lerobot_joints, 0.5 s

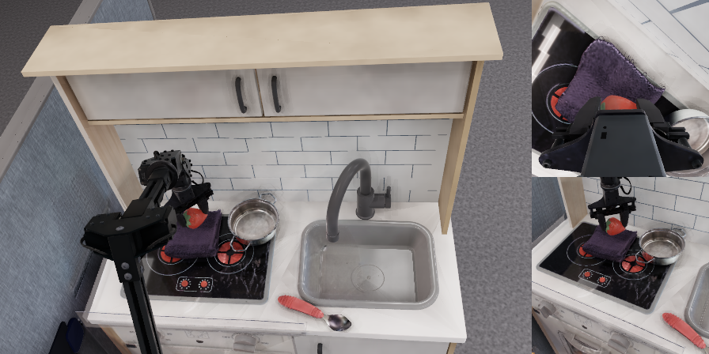R joints 12 29 0 3 56 -29, 385 81 122, 5 0 -100, 65 -76 3, 39. Camera -189 -257 918, 63 20 -75, 15 -98 -13
{"j1.pos": 11.7, "j2.pos": 29.4, "j3.pos": -0.4, "j4.pos": 3.0, "j5.pos": 56.3, "j6.pos": -29.1, "grip.pos": 69}

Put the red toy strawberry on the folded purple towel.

{"j1.pos": 12.2, "j2.pos": 31.6, "j3.pos": 0.2, "j4.pos": 2.9, "j5.pos": 55.1, "j6.pos": -28.6, "grip.pos": 0}
